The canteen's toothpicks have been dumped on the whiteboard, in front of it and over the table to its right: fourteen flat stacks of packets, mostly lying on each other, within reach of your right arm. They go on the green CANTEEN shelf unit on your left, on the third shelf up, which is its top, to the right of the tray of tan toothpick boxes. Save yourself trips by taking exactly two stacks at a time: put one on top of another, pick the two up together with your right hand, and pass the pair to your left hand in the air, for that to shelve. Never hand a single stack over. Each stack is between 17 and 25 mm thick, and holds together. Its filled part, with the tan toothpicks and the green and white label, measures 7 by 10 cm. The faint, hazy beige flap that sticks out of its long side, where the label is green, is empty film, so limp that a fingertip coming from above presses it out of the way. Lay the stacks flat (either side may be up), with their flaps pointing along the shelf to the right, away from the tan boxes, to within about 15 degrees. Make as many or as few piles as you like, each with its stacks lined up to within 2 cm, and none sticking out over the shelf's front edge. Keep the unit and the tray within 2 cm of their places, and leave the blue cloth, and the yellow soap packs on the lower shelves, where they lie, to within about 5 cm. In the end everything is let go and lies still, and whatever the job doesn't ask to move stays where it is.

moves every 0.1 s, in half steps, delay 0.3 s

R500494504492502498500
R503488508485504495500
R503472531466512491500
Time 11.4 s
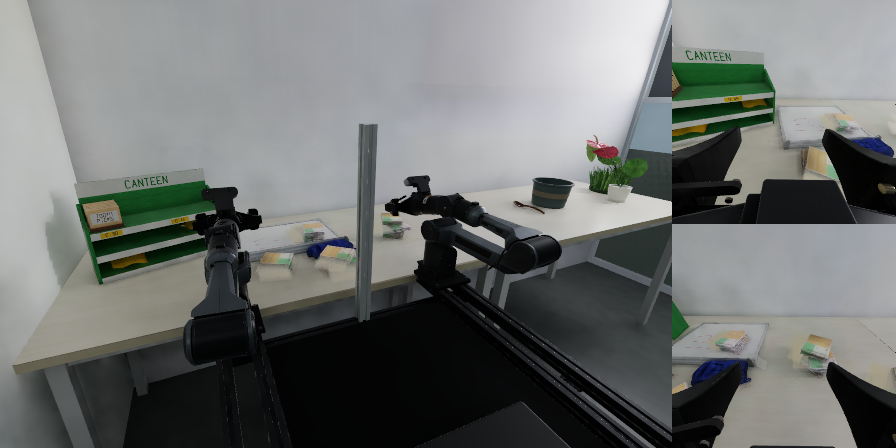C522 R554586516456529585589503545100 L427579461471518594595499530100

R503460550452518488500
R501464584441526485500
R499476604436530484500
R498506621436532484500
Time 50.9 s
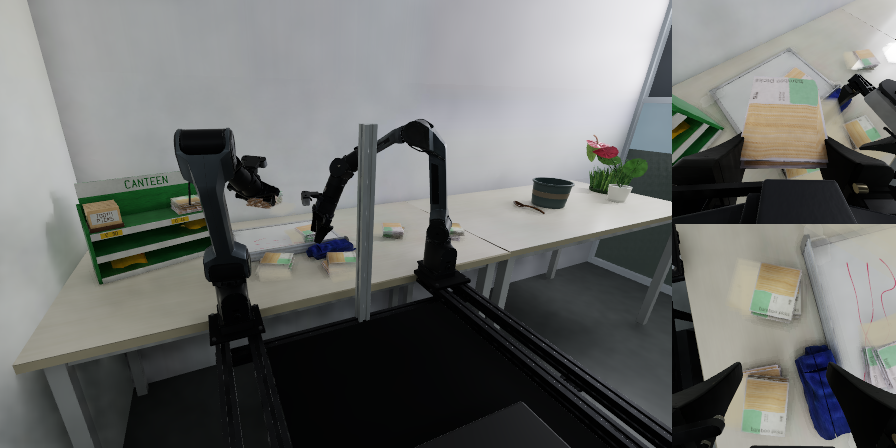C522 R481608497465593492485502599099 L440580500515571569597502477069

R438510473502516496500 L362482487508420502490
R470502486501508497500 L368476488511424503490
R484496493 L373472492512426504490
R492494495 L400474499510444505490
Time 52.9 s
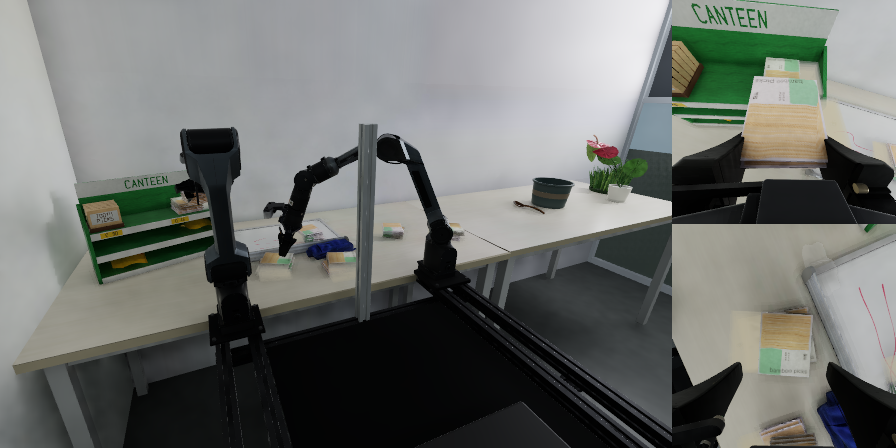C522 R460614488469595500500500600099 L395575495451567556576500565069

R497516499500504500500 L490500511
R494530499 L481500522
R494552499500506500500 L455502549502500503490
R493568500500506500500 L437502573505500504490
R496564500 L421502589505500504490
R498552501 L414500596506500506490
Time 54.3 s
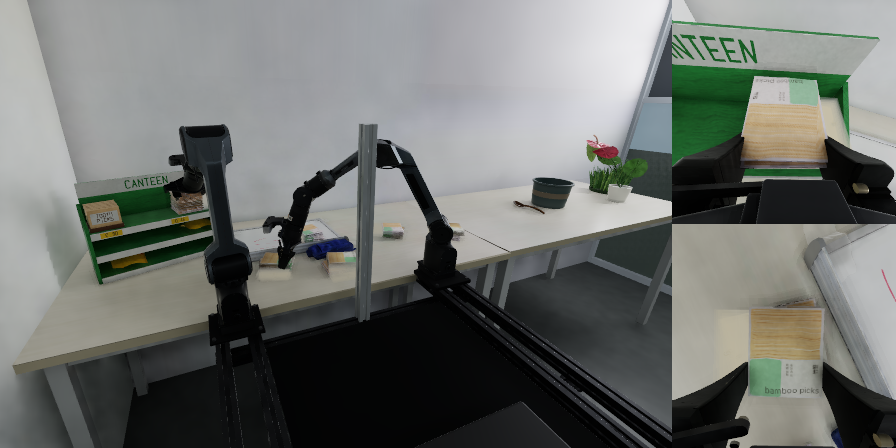C522 R459626488470595501504500600078 L374581519449564558576501565072

R496422547500532504485 L507500481
R493434575501550506485 L517490471
R495456605500568504492 L543468440
R499470619499578503492 L564456413493496497500
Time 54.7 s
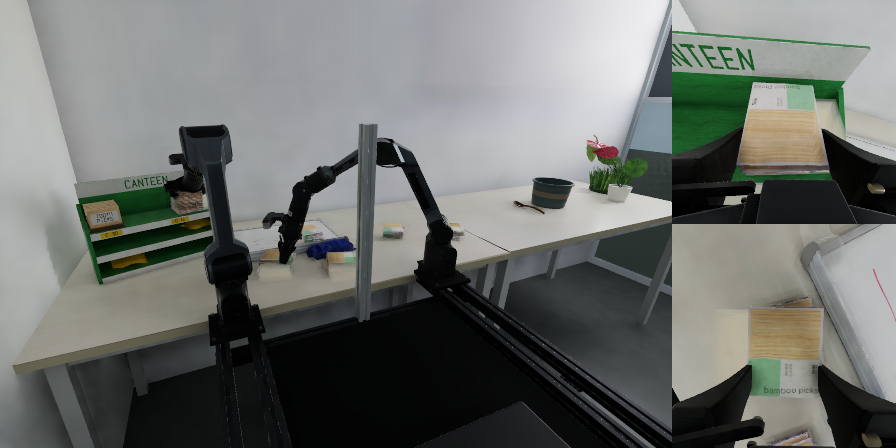C522 R460620489472596501507501600069 L374580520449561561577500564087

R501480622499580503492 L583460396492496495500
R503486621499580503490 L592470391492498495500
R503488614498576501490 L575492408491498496500
R503486607498572501490 L555504430490498495500
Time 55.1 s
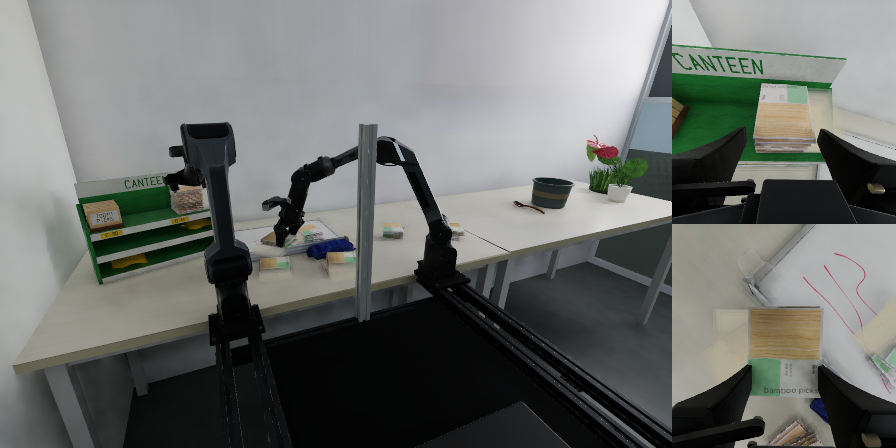C522 R458613503472595512542500591069 L380571512448559561576499565087

R503488581500554500490 L532516457491496494500
R504490559500540500490 L516520473492498495500
R504492533503520501490 L508522483492498495500
R502494518503510501490 L506522487492498495500
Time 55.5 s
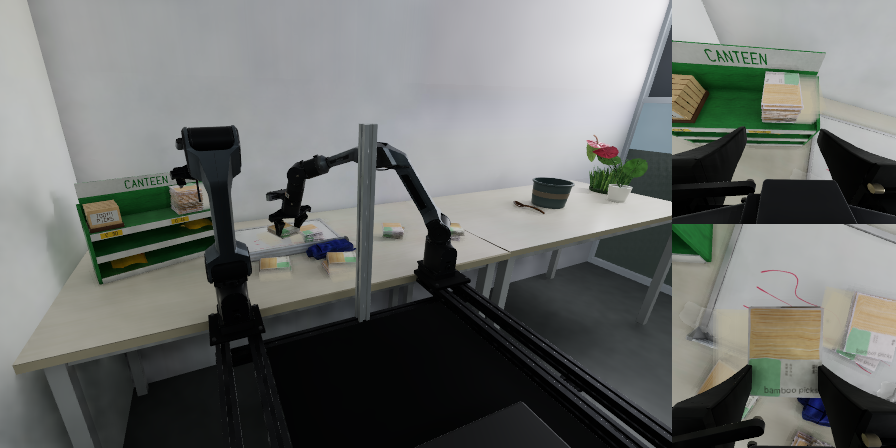C522 R458613520479595522575501566069 L391565500448559561576500565087

R502494511 L506520487492498495500
R501494509 L506522487492498495500
R500492507 L505518490493498497500
R500492507 L504512495
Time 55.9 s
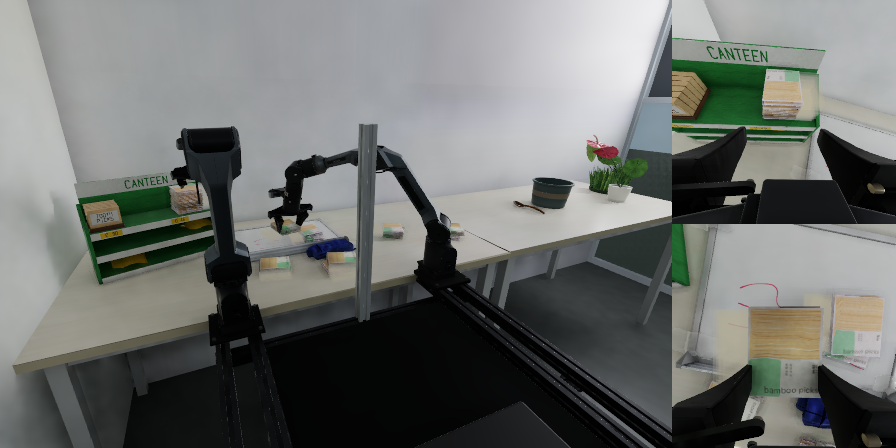C522 R458612525483595525582500557069 L392565499448560561576500565087

R501494506 L502504499
R501496506 L500502500
R500498504
hold
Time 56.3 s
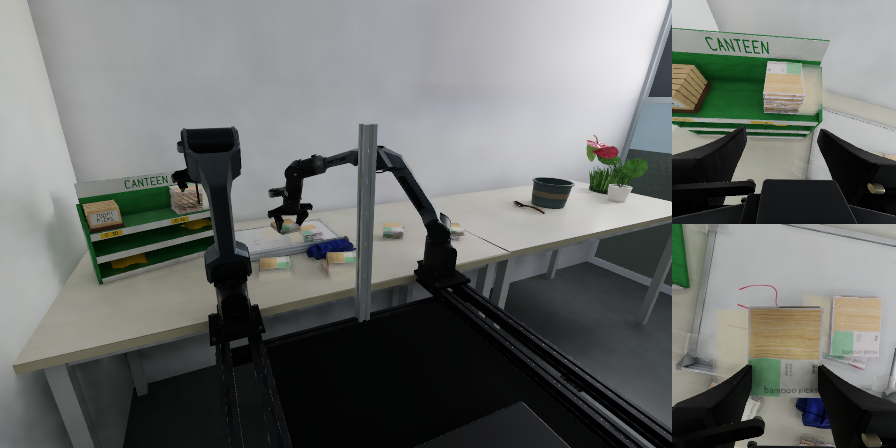C522 R458612525483595526583500556069 L392568497449563559576501565087

hold
hold
hold
R512502516
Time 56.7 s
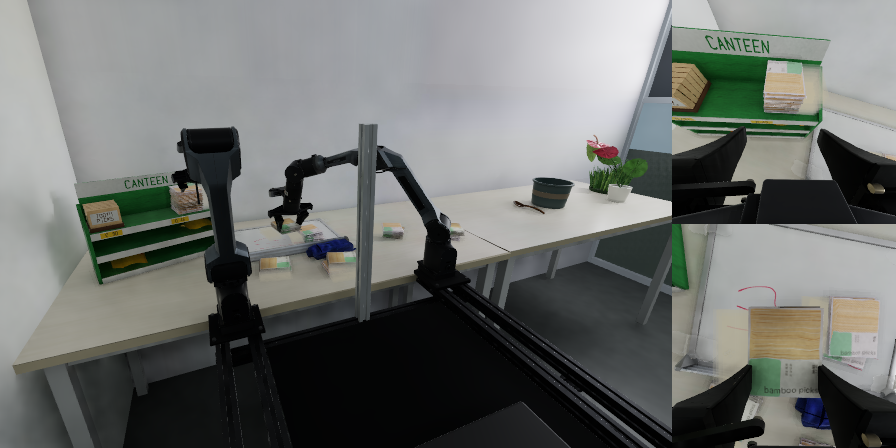C522 R458612526483595526583500556069 L392568497449563559575500566087

R525504529
R557512568500502500490
R580516601501504502490
R583524611
R578530607503502505490
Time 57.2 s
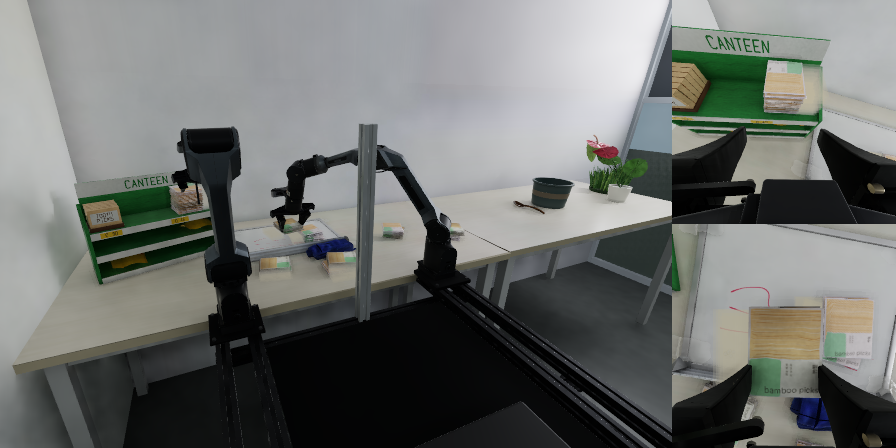C522 R461613529484595526584499555070 L392568497449563559575500566087

R546534563
R517536527501496506490
R498522504500496504523
R490512495500496504523
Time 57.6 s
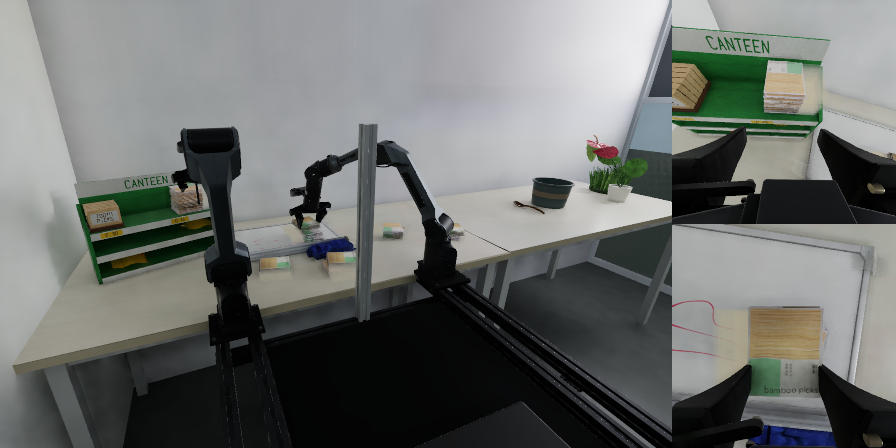C522 R476618547486595527586498551070 L392568497449563559575500566087

R492508491499496503516
R494510490
R494510487
R494510487
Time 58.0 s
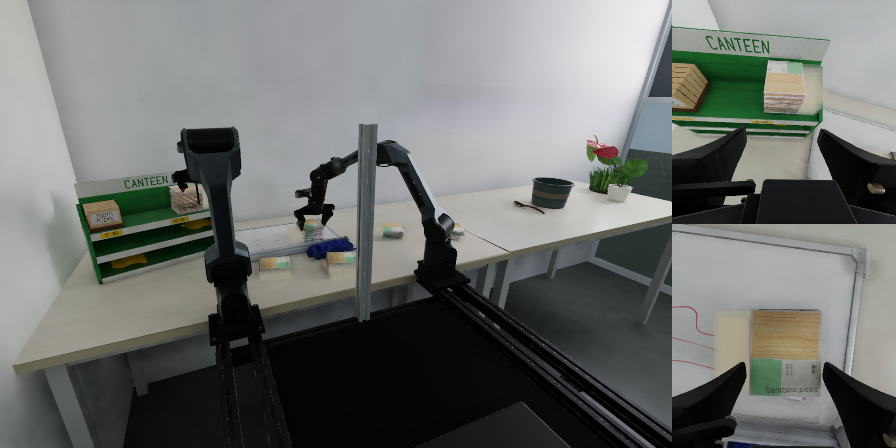C522 R478620551484594528586499551091 L392568497449563559575500566087

R496510490
R497514492
R499518494
R501528494497500499500
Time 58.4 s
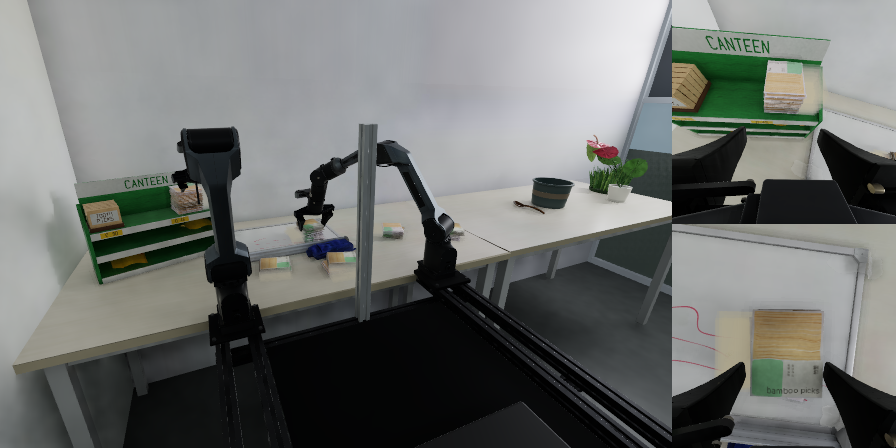C522 R477620550483594528586500552092 L392568497449563559575500566087

R502536496
R502534496496500498500
R502530496
R502520496498500497492 L510504501497508499512
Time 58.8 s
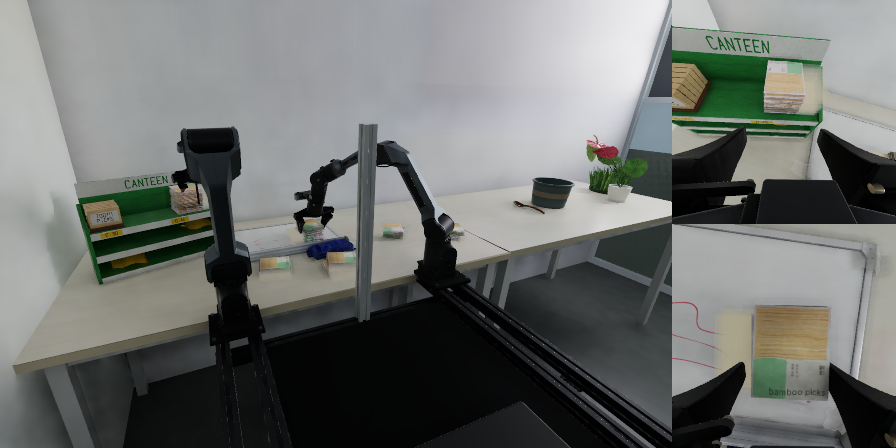C522 R477623549482594528585500553092 L392568497449563559575500566087

R502512499499500498492 L521508503496514500512
R502508499499502498485 L548522505487534501507
R502506499499502498485 L571530508481548500500
R503490501499502498485 L595534512478566499500
